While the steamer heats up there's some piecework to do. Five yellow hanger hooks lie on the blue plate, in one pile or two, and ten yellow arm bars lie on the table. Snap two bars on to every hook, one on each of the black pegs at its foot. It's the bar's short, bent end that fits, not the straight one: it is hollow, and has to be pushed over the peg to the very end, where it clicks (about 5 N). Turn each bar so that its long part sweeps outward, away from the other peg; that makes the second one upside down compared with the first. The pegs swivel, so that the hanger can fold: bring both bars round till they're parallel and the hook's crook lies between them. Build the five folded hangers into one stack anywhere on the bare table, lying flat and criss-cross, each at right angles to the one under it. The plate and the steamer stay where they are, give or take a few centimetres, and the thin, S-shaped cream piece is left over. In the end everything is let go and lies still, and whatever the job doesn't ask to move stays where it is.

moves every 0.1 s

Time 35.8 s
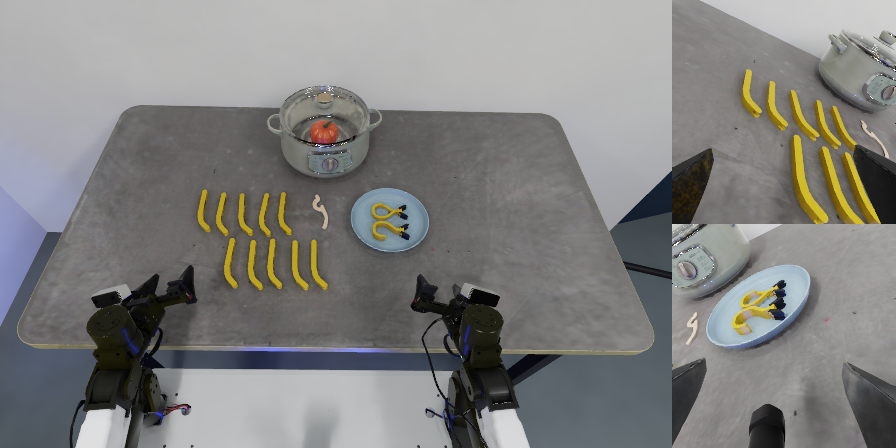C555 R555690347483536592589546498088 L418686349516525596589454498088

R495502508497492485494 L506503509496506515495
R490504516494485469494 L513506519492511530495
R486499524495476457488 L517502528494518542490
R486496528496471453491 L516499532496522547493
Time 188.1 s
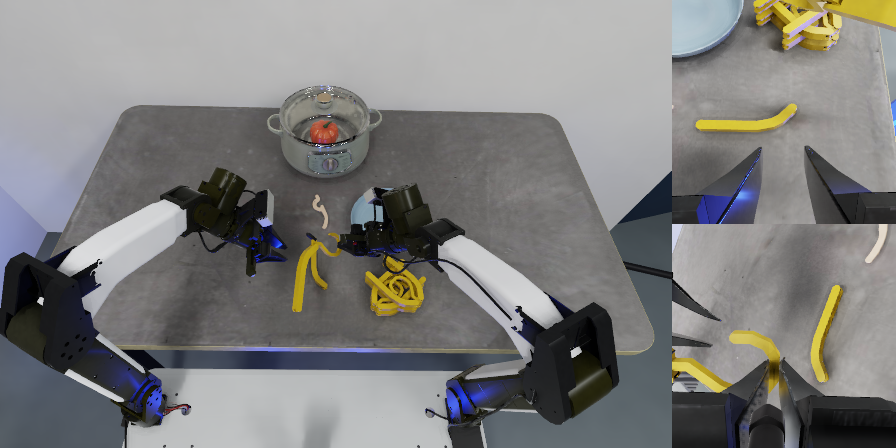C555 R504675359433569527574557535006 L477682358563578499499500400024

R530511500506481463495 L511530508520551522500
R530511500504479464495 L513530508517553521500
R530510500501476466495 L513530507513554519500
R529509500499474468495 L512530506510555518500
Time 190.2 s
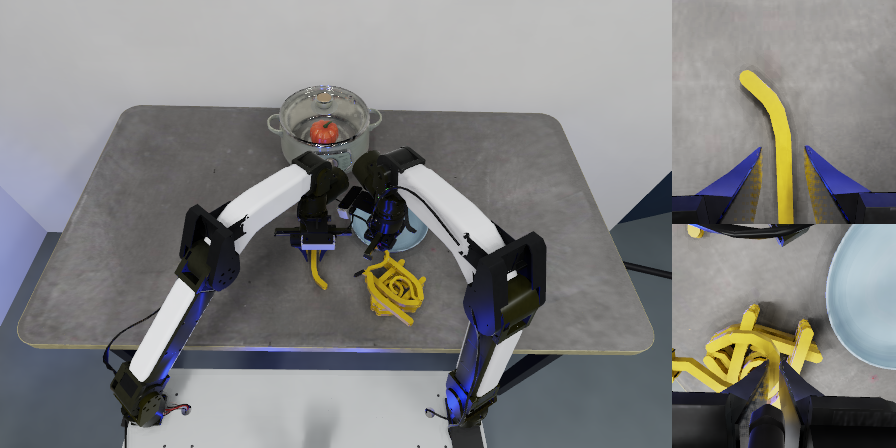C555 R526682361500600500551500586006 L490704366499596473400498498024

L500519500
L501520501
L503516502
L503510502
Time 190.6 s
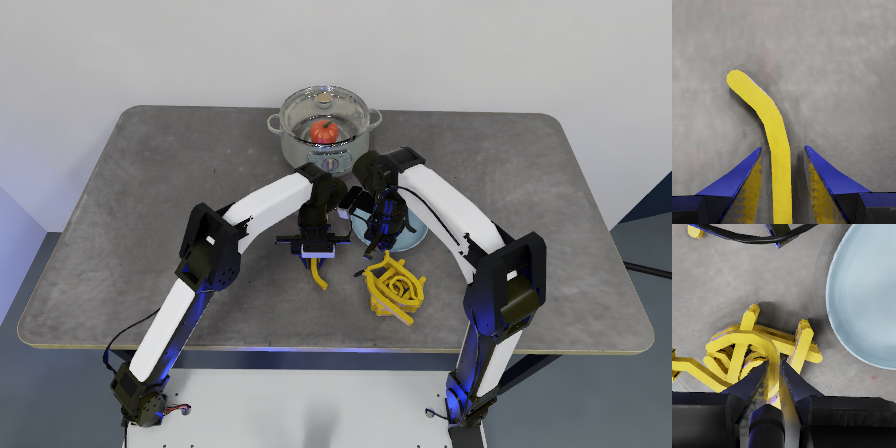C555 R526682361500600500551500586006 L489711365498596472400497498024

L502506502
L501502502
hold
hold
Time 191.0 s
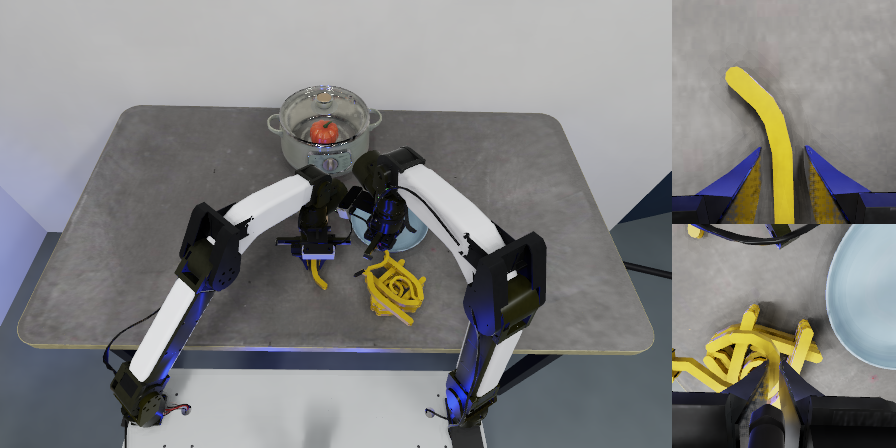C555 R526682361500600500551500586006 L489713366498596473400498498024

hold
L501499501500500499476
L501500501500500499476
L501500500500500499489
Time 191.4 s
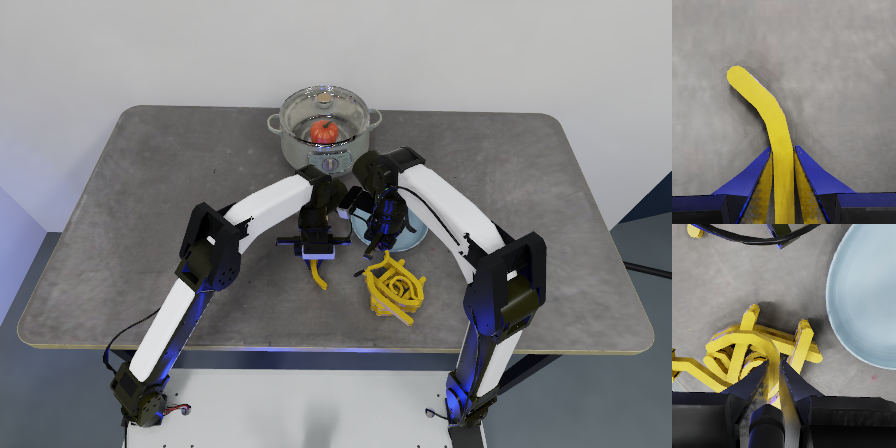C555 R526682361500600500551500586006 L490713366498596473400498498012

L501500500500500499489
L501500500500500499489
L498479496501495500490
L494459492501490500490
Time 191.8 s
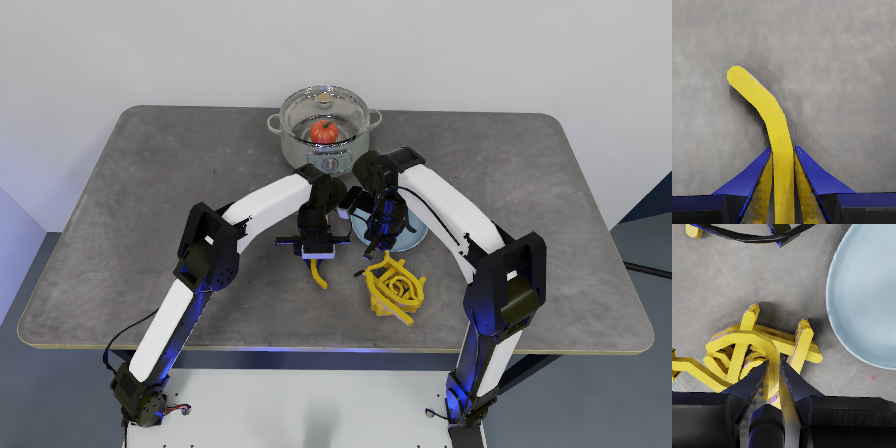C555 R526682361500600500551500586006 L489712366499596473400498496012

R489503500 L482457476502470500490
R478507500 L472469461502453500490
R471509500 L469478458501443498490
R470509501 L472480462501441496490
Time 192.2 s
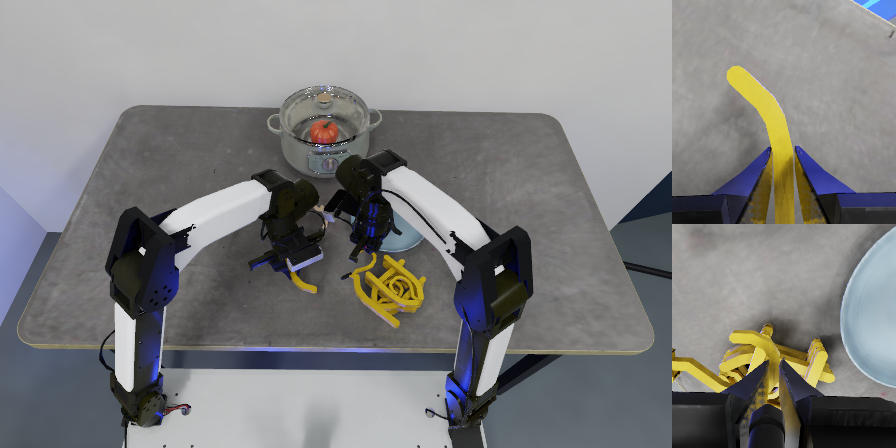C555 R518684360500600499551501586006 L478697351511597480417498444012

R471509502 L473479462498440495490
R471509502 L473479461496441494490
R471509503 L489484477496457494490
R471509502 L505490493497472495490
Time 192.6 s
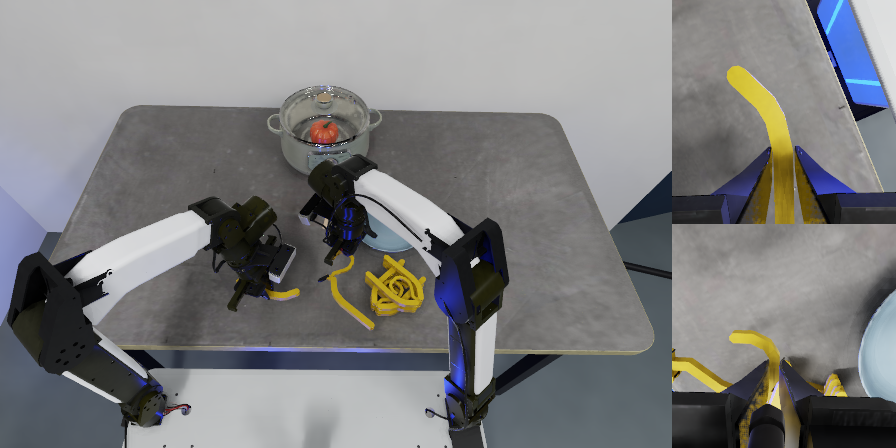C555 R506687361500600499551501586006 L469690339525596489465498406012

R483506502 L513496504499487497490
R494503502 L511497504500494498490
R500501502 L508497503
R501501502 L505498502
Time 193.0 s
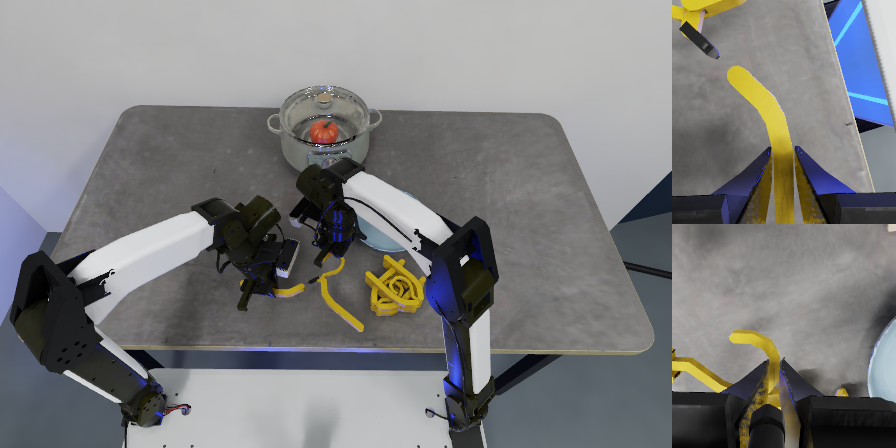C555 R503688360500600499551501586006 L471690340527596490473497404012

R501501502 L503497502
R501501502 L503497502
L503498502
L503498502
L502498502
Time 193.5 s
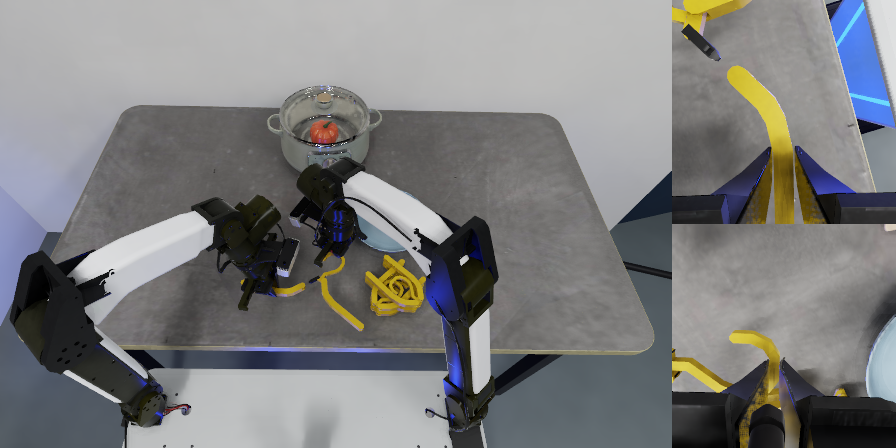C555 R503689361500600500551501586006 L471690340527596491474498404012

L502498501
hold
hold
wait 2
L503501502500501499490
